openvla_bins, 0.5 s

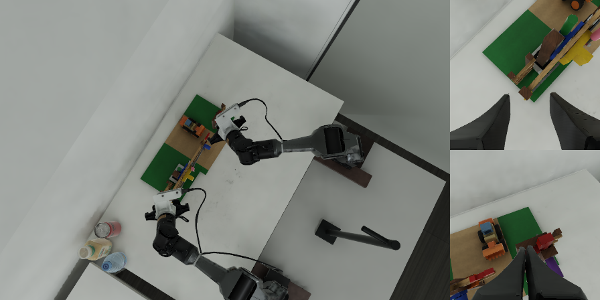R -21 -98 1292, -39 -48 79, 84 -54 8, 0. L -196 178 1257, -11 -35 93, 98 -21 4, 40. Camera 1440, 0 -17 -99

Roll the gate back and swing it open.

128 128 128 128 128 128 1 128 128 128 128 128 128 115
